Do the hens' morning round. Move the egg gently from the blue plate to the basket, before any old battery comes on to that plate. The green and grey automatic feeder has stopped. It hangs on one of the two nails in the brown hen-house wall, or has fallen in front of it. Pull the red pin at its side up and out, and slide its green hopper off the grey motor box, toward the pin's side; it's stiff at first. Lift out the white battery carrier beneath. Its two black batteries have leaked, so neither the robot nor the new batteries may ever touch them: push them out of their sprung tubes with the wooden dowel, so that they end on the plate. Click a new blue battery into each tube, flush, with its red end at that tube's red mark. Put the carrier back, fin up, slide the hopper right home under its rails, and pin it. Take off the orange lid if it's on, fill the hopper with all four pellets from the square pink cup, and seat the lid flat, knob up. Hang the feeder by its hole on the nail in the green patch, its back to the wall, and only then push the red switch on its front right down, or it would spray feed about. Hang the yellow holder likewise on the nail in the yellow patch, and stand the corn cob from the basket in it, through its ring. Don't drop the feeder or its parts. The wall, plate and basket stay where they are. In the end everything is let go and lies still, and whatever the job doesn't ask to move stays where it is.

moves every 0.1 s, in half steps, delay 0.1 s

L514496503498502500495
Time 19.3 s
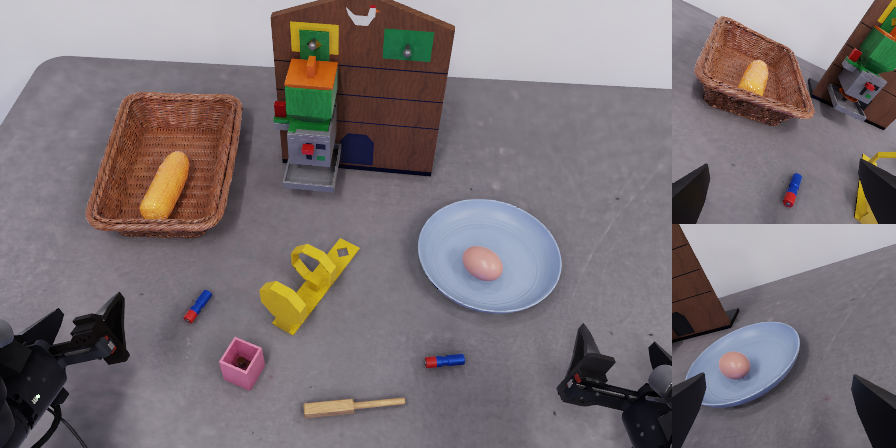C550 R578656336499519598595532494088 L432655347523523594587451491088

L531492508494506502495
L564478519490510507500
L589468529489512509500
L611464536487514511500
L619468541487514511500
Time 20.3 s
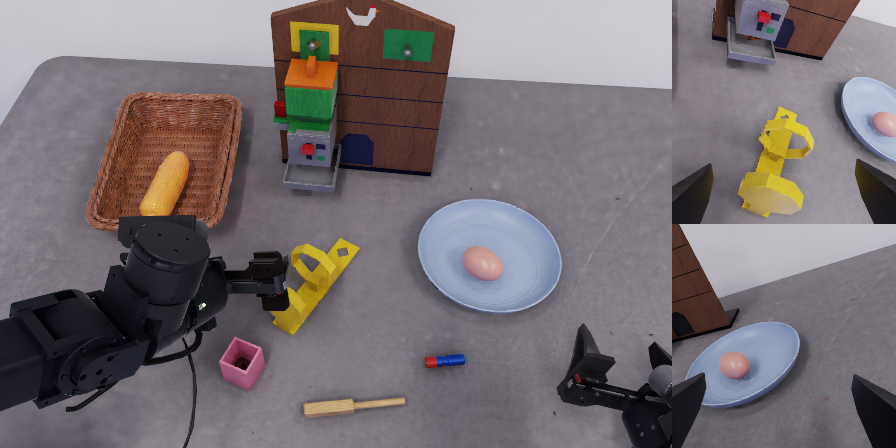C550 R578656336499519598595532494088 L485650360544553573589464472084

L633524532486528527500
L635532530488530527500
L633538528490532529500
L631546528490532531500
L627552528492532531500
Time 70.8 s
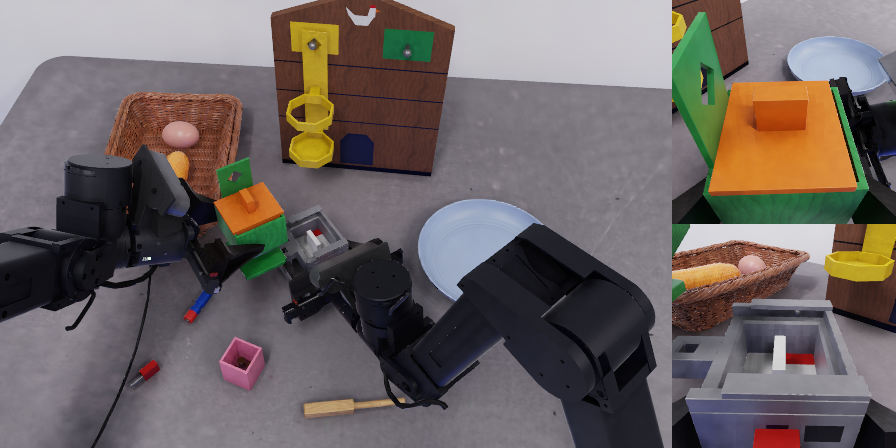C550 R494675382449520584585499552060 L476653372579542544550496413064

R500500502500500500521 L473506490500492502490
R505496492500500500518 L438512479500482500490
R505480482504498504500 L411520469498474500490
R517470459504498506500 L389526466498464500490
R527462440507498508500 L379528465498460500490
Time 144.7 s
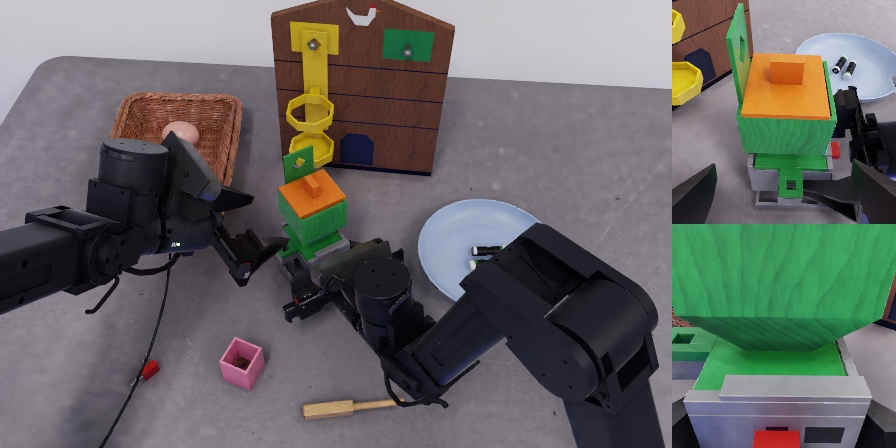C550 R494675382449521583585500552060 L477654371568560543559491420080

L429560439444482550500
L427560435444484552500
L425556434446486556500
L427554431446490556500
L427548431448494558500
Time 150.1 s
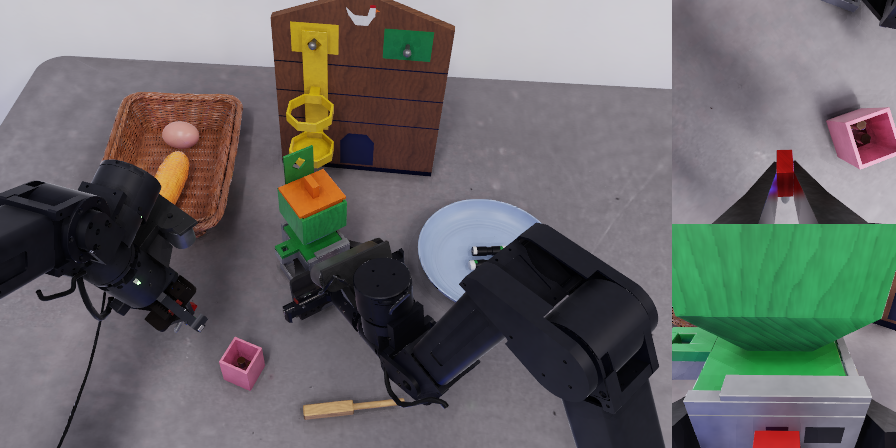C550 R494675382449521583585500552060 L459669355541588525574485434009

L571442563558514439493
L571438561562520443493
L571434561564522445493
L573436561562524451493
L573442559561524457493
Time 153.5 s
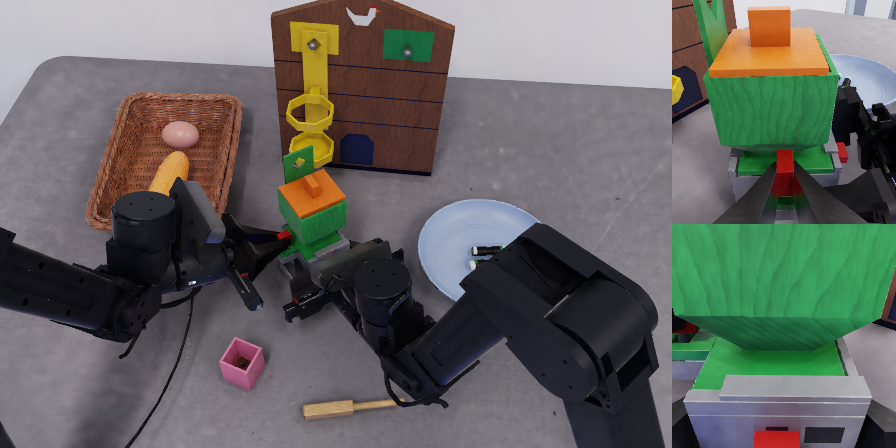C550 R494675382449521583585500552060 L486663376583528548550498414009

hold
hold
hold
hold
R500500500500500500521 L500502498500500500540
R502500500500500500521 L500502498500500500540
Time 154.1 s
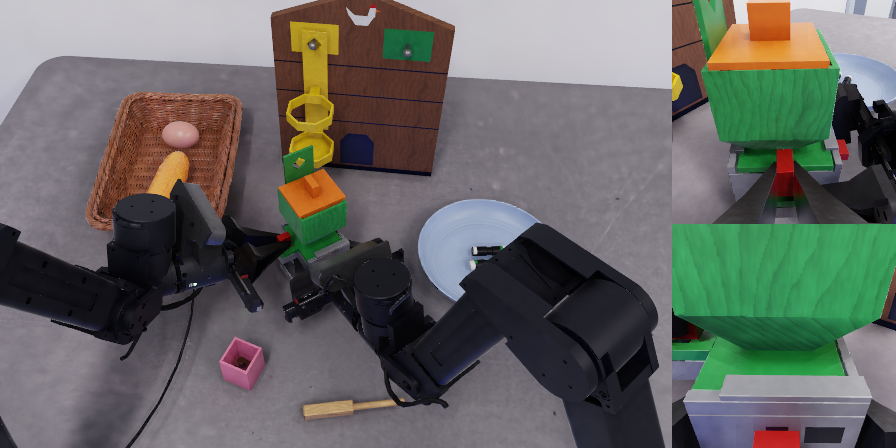C550 R494675382449521583585500552062 L486664376583528548550498414017

R502500500500500500518 L492498495500500500540
L483496489500500502525
R507498489 L464488473498500502511
R513496481 L447484458
R527486456 L442488418482488505500
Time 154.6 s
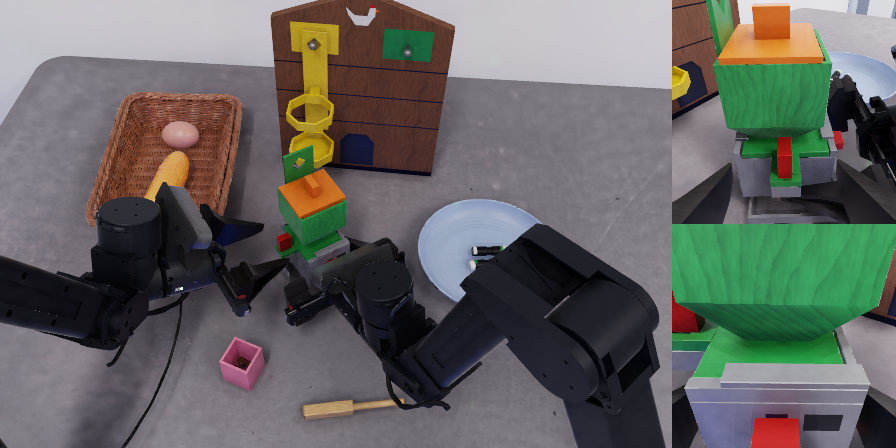C550 R496676380449522583585500552080 L479661372582529549552498414061

R537476437 L445496386469476510500
R547448430492500495500 L448518372461460517500
R553424430481500487500 L448542370458450523500
R539398457464502479500 L459572387468440525500
R522396478449502468500 L467590404482434523500
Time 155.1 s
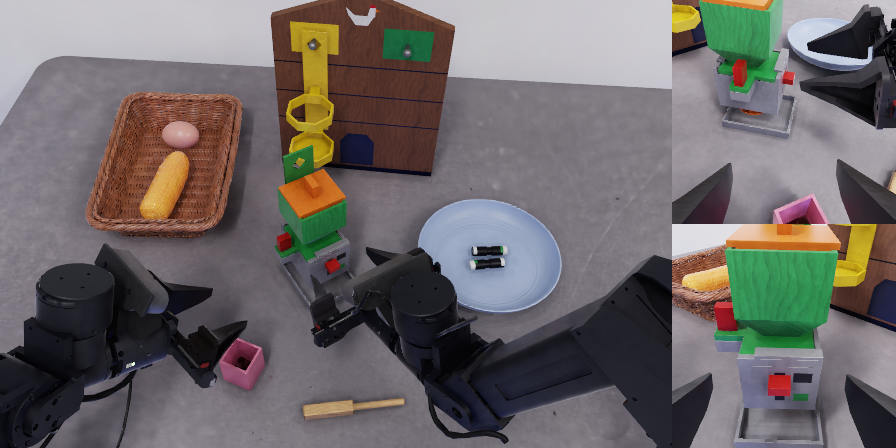C550 R505659366450532580585500553080 L470663343563549560573489432061

R500404506445502466500 L478580448497442516500
R491426519445502466500 L487554487510452505500
R486454525456500473500 L500524504514468497500
R484466527466500481500 L506506506512480493500
R487482519477502488500 L505494508507488491500
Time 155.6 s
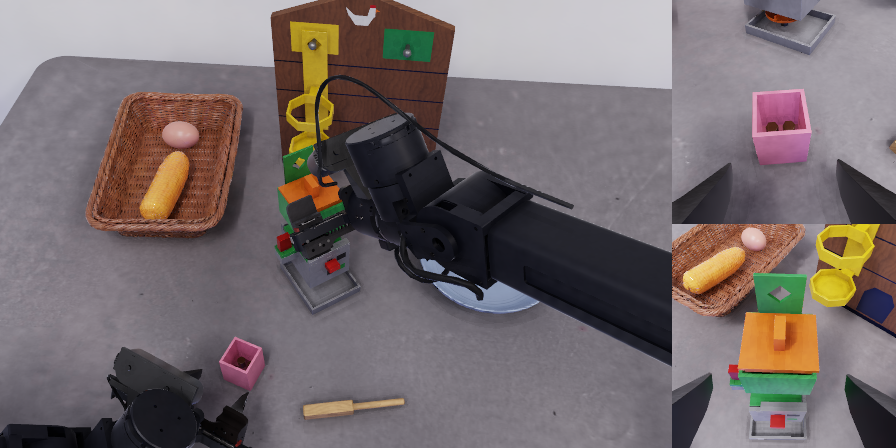C550 R500637373461565565585499553080 L469678335538553576590498456061

R493486513485502491500 L500494506504494496500
R498492504492500497500 L498494504
L496496502
L498494502
R500494502 L498496502
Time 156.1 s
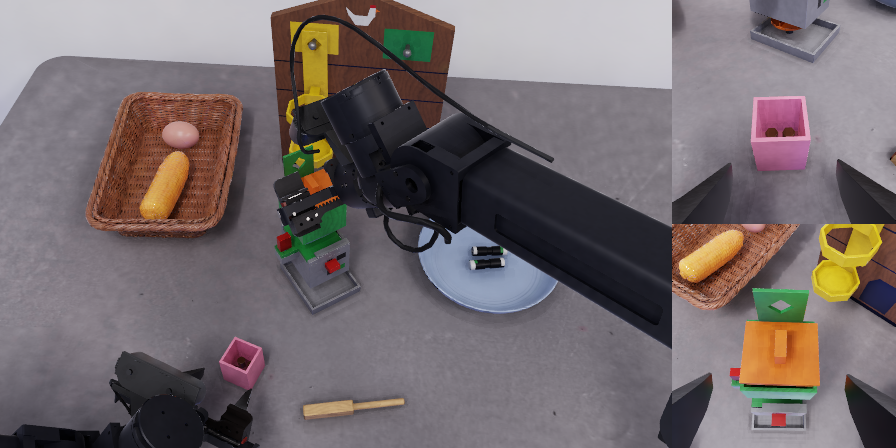C550 R499636374463571560585500552080 L469678335538552577591497458061

R500494502
R500496502
hold
hold
R500498500500502500460 L507508515
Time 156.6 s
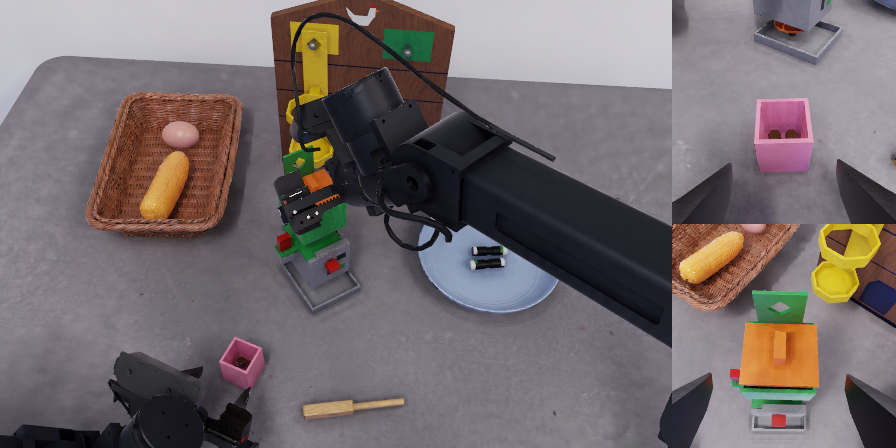C550 R499636375463571560585500552080 L469678335537551577591497458061

R500498500502500500460 L514520531
R491514513500500500460 L525526544
R482528525500500500479 L532526550502506494500
R477542538500500500492 L529516538504506494500
R475542542 L524504526506506494500
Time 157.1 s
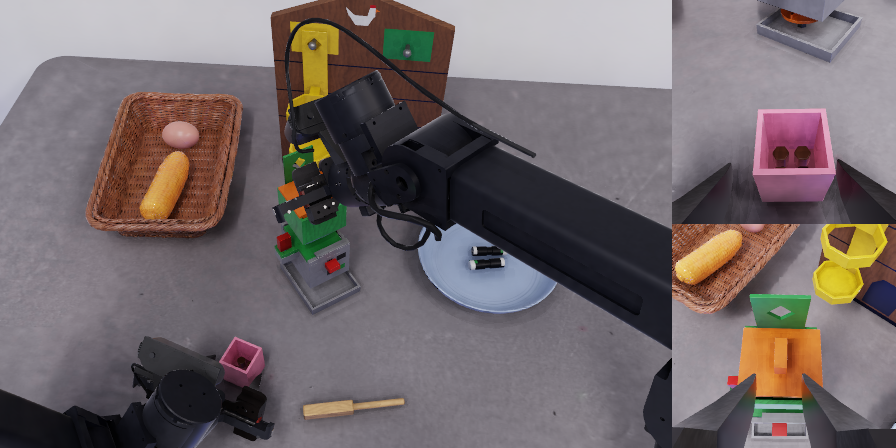C550 R497641378464572560586500552027 L472685344535553577592498460061

R481528536 L513500511504504496500
R486516523 L506500504
R493502513 L504500500
R496498506
R498498504
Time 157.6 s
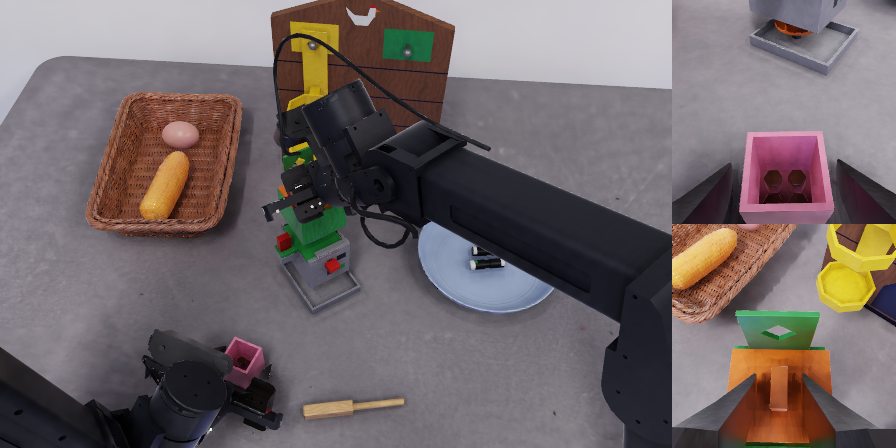C550 R494645383463571560586501552027 L474685346537551578591497459061

L502502496
hold
hold
hold
hold
R500500500500500500473 L500500500500500500460
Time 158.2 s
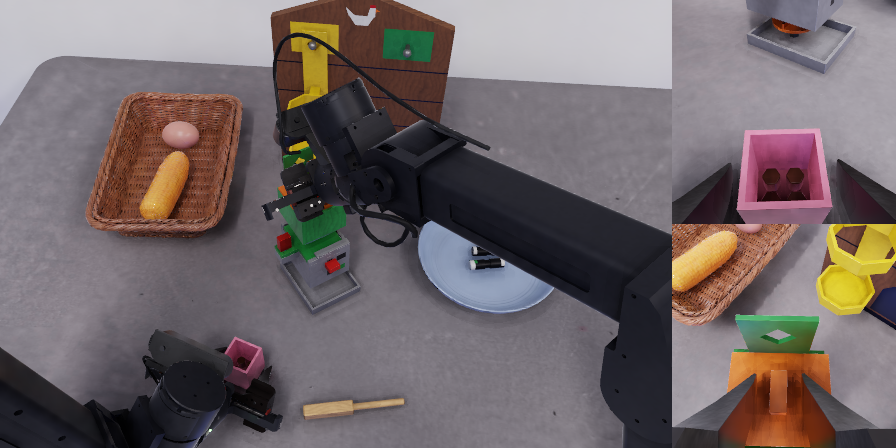C550 R494645383463571560586500552027 L474685346537551577591497458061

R500500500500500500473 L500500500500500500460
R500500500500500500487 L500500500500500500460
R500500500500500500493 L500500500500500500464
R500496500500500500493 L500500500500500500464
R500492500500500500493 L500500500500500500464
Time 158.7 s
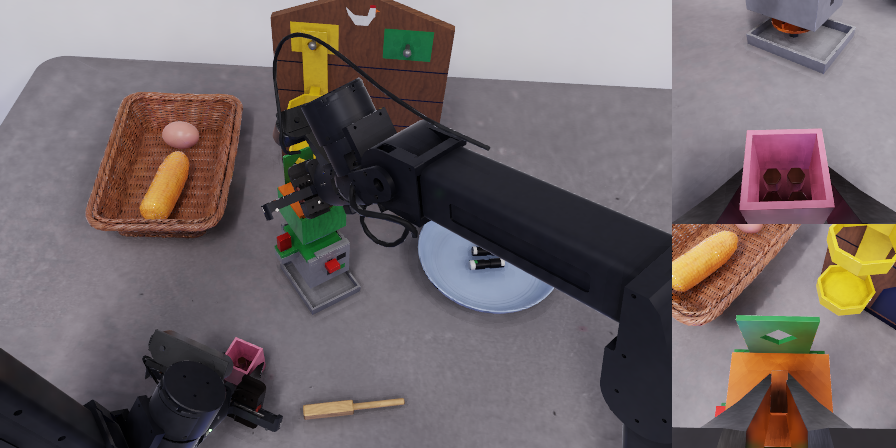C550 R494645383463571560586501552009 L474685346538551577591497458038

R502480498
R504468496
R520450470 L500488500
R538438445500502498493 L500476500
R568456419500504500493 L502448504498498500490
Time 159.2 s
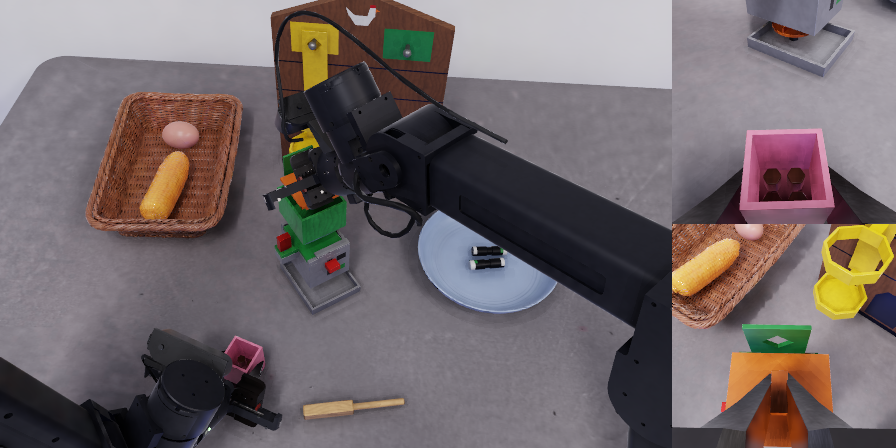C550 R497636379463570561585501552009 L474682346538550578591496458038

R589488405500508498493 L503424508498494500490
R601506402498512498493 L508398519498488494490
R601500406500512500493 L510386527497480492490
R603498406502512502493 L517378537499476488490
R603502406500512500493 L517378541499472486490
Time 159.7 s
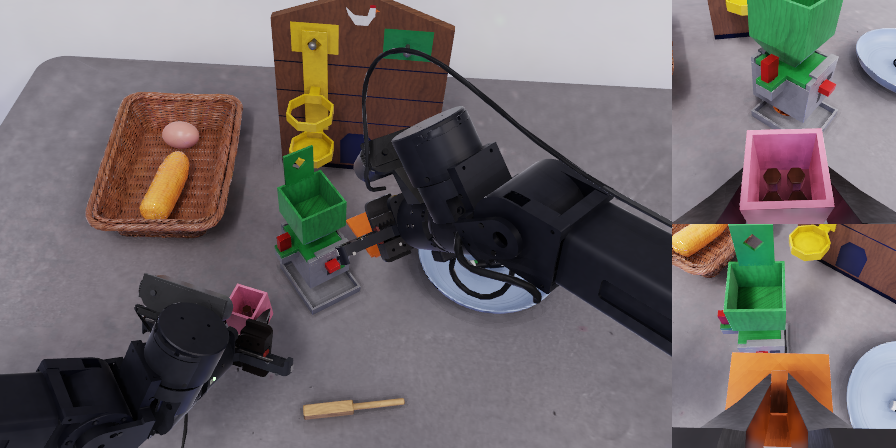C550 R522634353466570563589501546009 L479652353534545583594487468038

R599504408498512498493 L524380548499468482490
R596504412498510498493 L528380554500466478490
R581508426498508498493 L535388565502460474490
R565508439498508498493 L538396573502456470490
R545508458498506498493 L547418587503448462490
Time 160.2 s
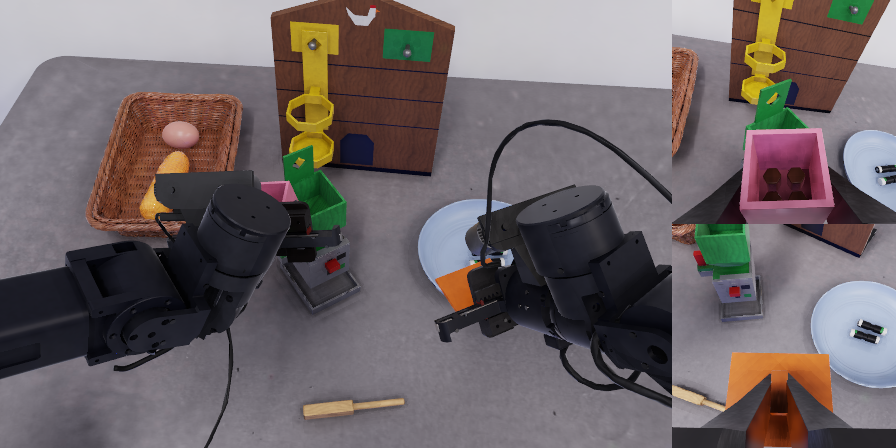C550 R539633337470570565591501542009 L488626367521539590595470491038

R532508471 L552438596503442458490
R517504485 L552496596503442460490
R510504493 L545540589503444462490
R506504498 L531566566505454461490
R506502498 L520566547509462461490
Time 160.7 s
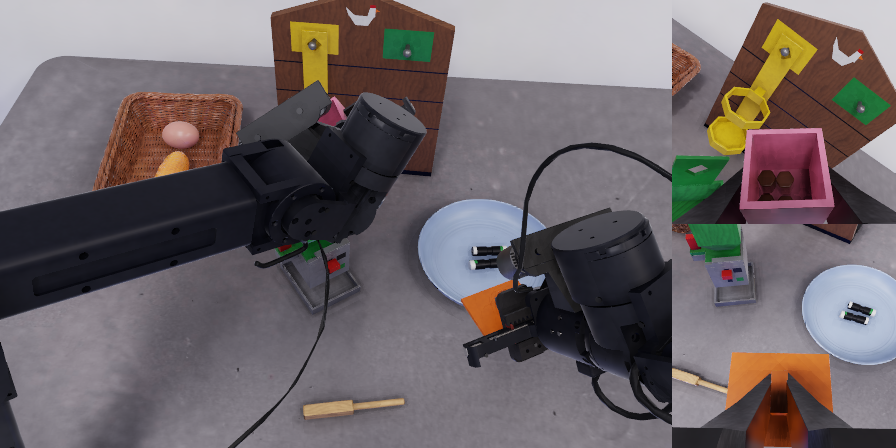C550 R542633333471570565591501540009 L502629389493535593575440528038

R506502498 L506536526513474463490
R506502496 L497514512513482467490
R504502498 L494502504512488477490
L494500502509490485490
L494498500505494492490
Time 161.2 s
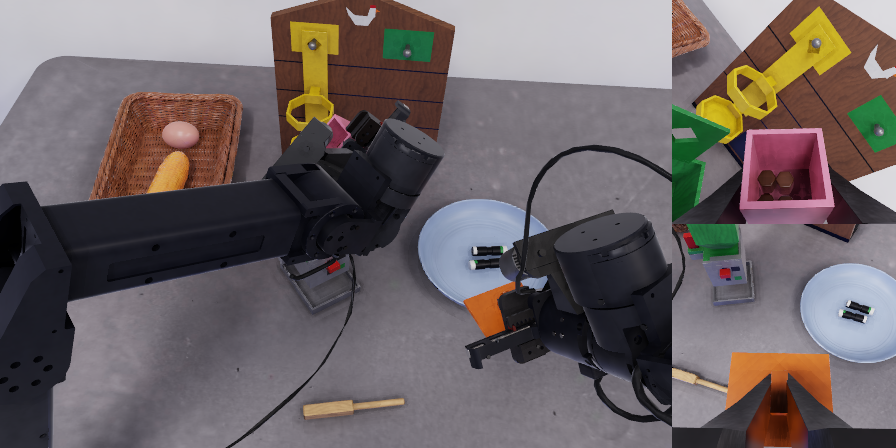C550 R543634333471570565592500540009 L502633391490531595559425530038

L494498500
L496498500
L496498500
L496500500
hold
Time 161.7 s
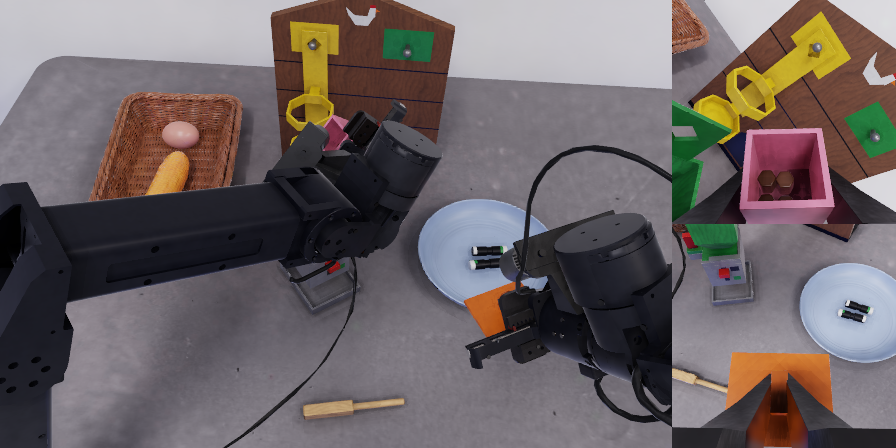C550 R543634333471570565592500540009 L502633391490530595557423530038

hold
hold
hold
hold
L500500500502498496490
L500498500503496490490
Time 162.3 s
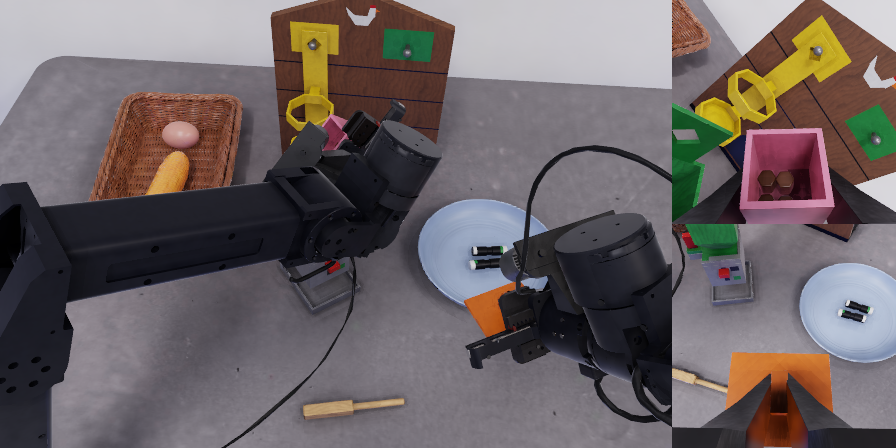C550 R543634333471570565592500540009 L502633391489529595556423530038

L498496500510492475490
L498494500515488463490
L498494498520486450490
L498492498524484444490
L496504496523486440490
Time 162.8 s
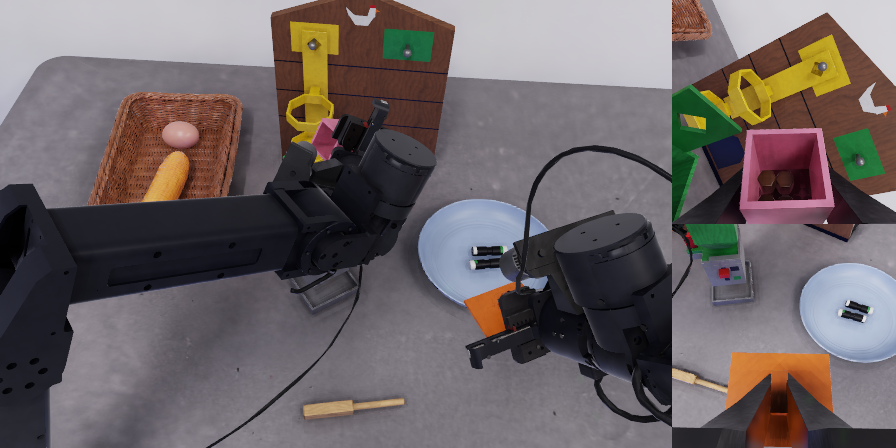C550 R543634333471570565592500540009 L501633391486521597526406524038

L496514494523488440490
L494520494523490440490
L496518494525492440490
L496516494524494444490
L496508494522496448490
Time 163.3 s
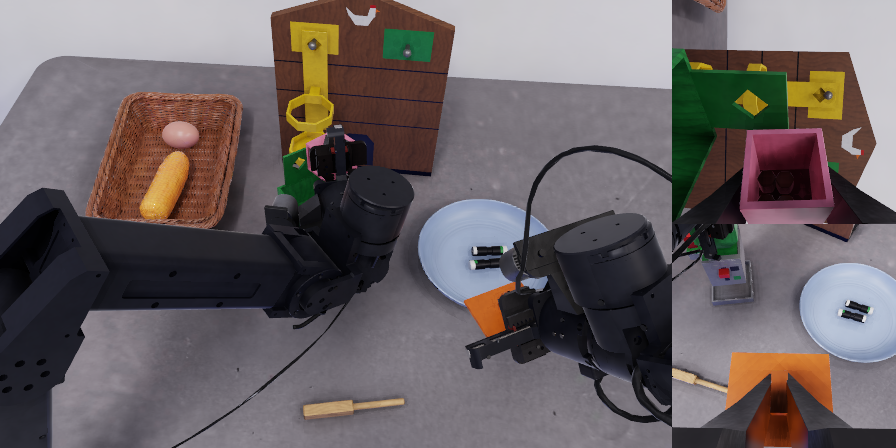C550 R543634333471570565592500540009 L498638390485510598486401508038

L496500494518498452490
L496496494519498454490
L495496492517500457490
L495498492517500457490
L497498492515502457490
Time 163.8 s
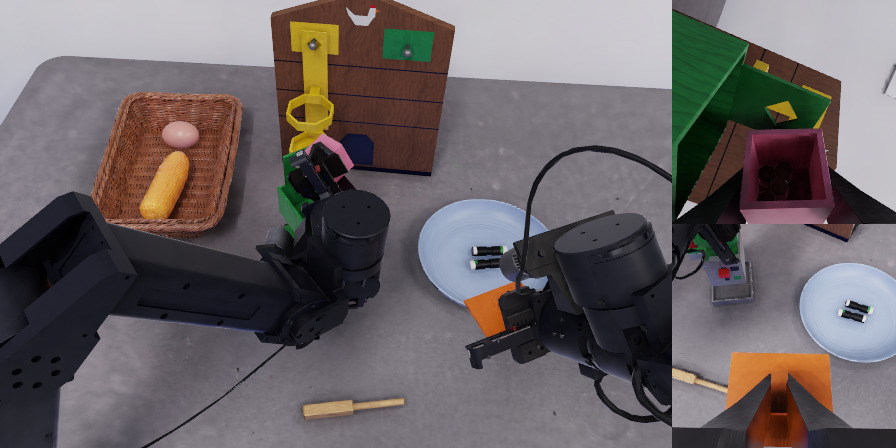C550 R543634333471570565592500540009 L496638388484502599452412494038

L497498492513502457490
L497498492511502459490
L497500492511502461490
L498500494510504467490
L500500494508504471490
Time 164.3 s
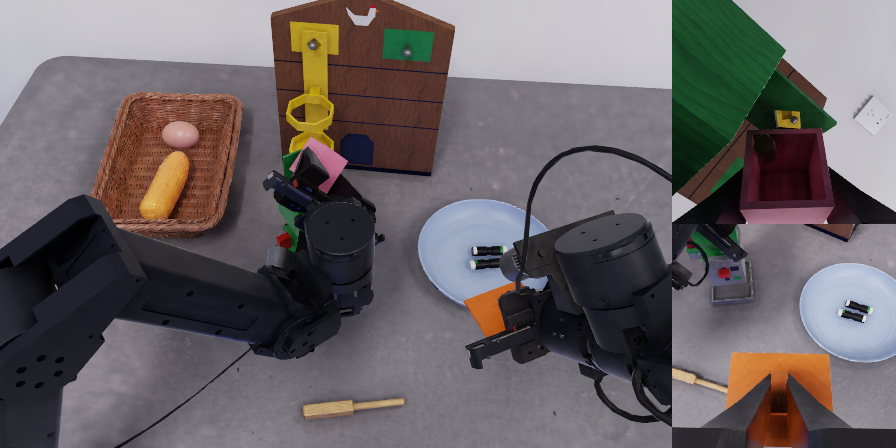C550 R543634333471570565592500540009 L494638387483498598427433486038

L502500496507504481490
L504500498505504488490
L504502500502504494490
L506502500
L506502500
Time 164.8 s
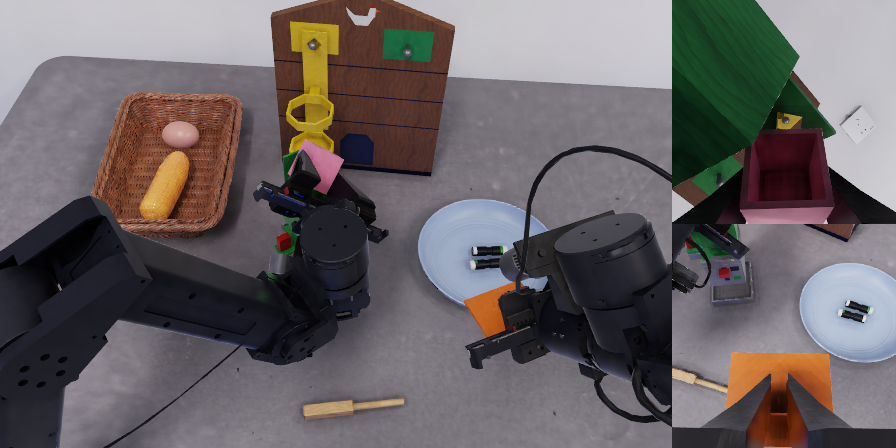C550 R543634333471570565592500540009 L494638387483497598422439484038

L504500500
L504500500
L504500500
hold
hold
hold
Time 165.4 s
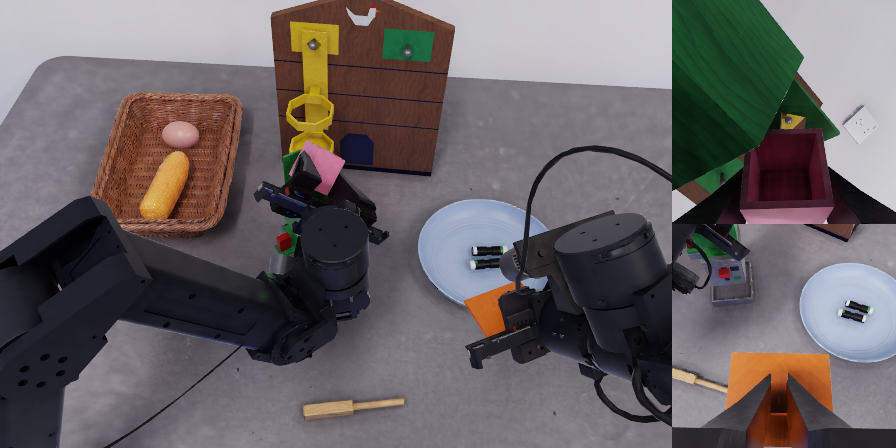C550 R543634333471570565592500540009 L495638387484497599422439485038

hold
L502500500499500508490
L504498502495500514490
L508496505489502535490
L511492507484502551490
L513494511479502566490
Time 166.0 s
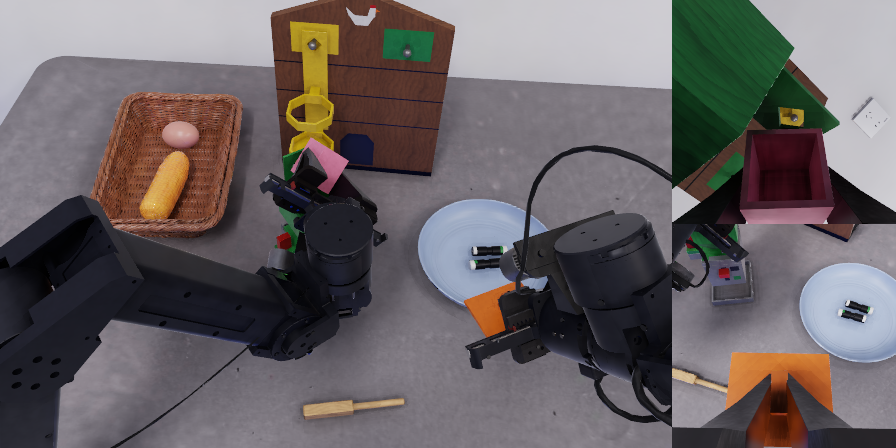C550 R543634333471570565592500540009 L496637387485500599434426490038

L513496511478502574490
L513496511476504576490
L511496511474506578490
L509494509474510578490
L506494506474512578490
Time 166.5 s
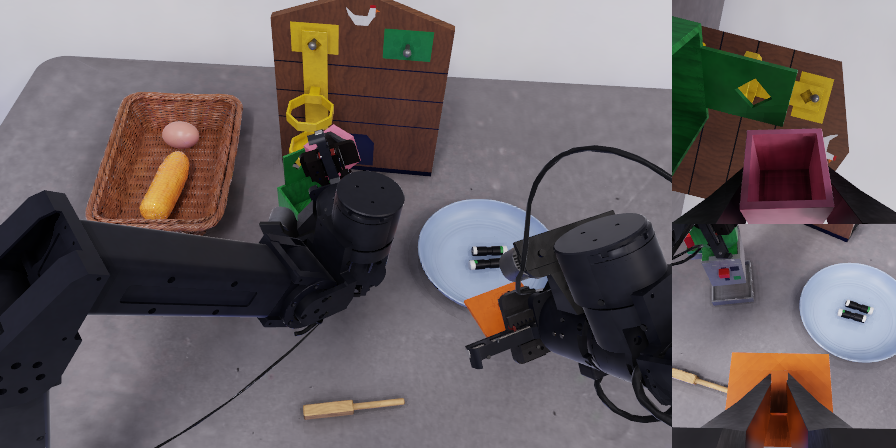C550 R543634333471570565592500540009 L500635389488510599484402508038

L506492504474514576490
L504492504474516576490
L502492504472516576490
L502492506472516576490
L500490502474516576490
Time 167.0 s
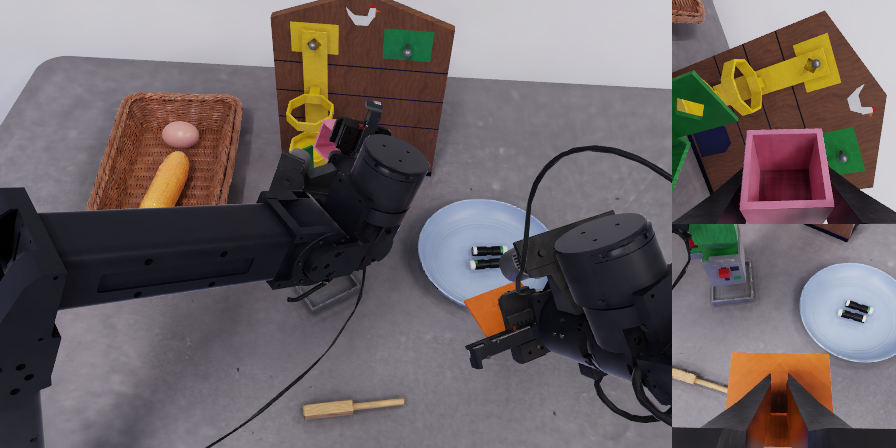C550 R543634333471570565592500540009 L502630390492525597540412526038

L498492498474518576490
L480462473479526570490
L462434451485534563490
L444444422492546557490
L434474403496554552490
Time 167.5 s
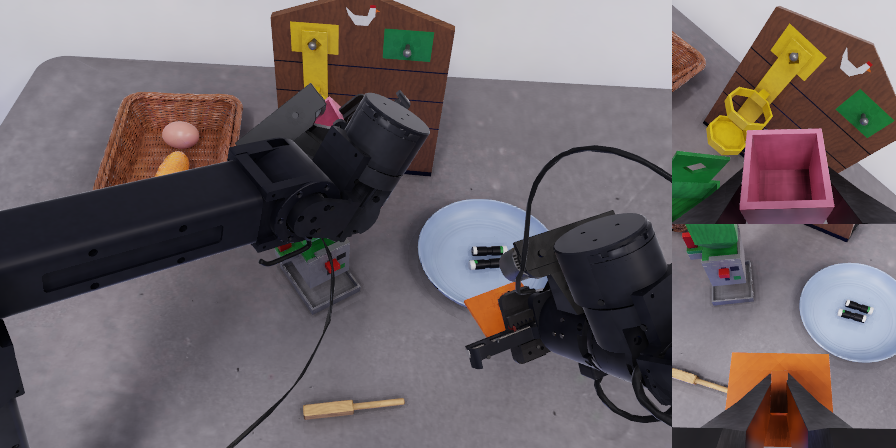C550 R543634333471570565592500540009 L496620381500535594582447520038

R489500511 L438532404496556548490
R478500522 L445564412499554544490
R448494552502496502493 L454592423499548538490
R424486576504494504493 L461598433500542532490
R403484594504492504493 L465606442502536526490
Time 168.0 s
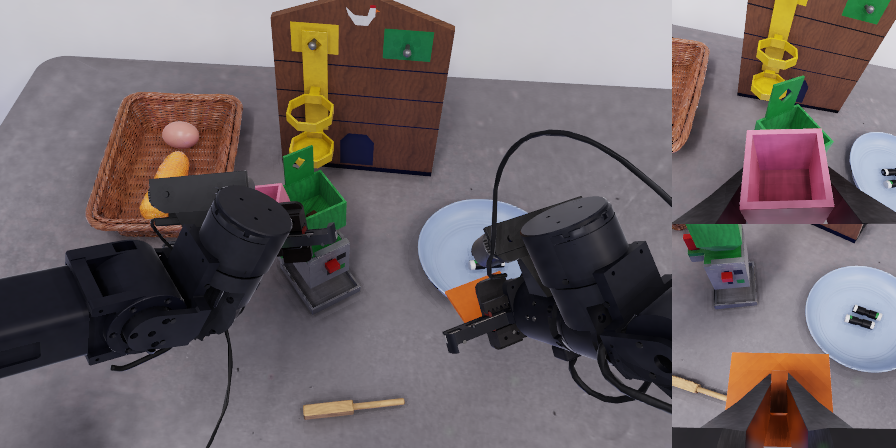C550 R535635341471572563591500541009 L482638359524545586596478484038

R395486600504490504493 L472608450504532522490
R394484602504490504493 L477612458503528518490
R392486603504488504493 L479612463503524514490
R395488598504488502493 L484606471505520510490
R397490594502488502493 L488600477505518508490
